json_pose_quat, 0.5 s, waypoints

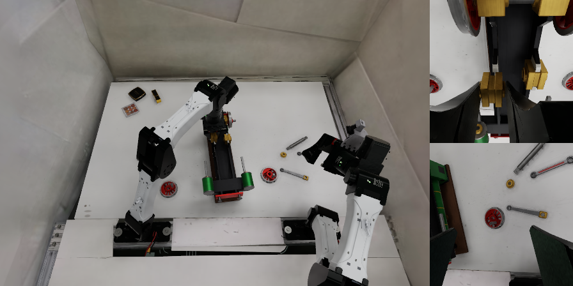R 195 -299 227, 80 18 -58, -13 -89 -44, 95. L 328 46 158, 21 3 -98, 9 -100 -1, 30. Camera -178 44 953, 51 0 -86, -1 -100 0
{"right": {"position": [0.195, -0.299, 0.227], "rotation": [0.177, -0.874, 0.159, -0.424], "gripper": 0.095}, "left": {"position": [0.328, 0.046, 0.158], "rotation": [0.012, -0.993, -0.044, -0.105], "gripper": 0.030}}

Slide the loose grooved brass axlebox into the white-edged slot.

{"right": {"rotation": [0.177, -0.874, 0.159, -0.423]}, "left": {"position": [0.327, 0.044, 0.163], "rotation": [0.008, -0.991, -0.050, -0.123], "gripper": 0.017}}
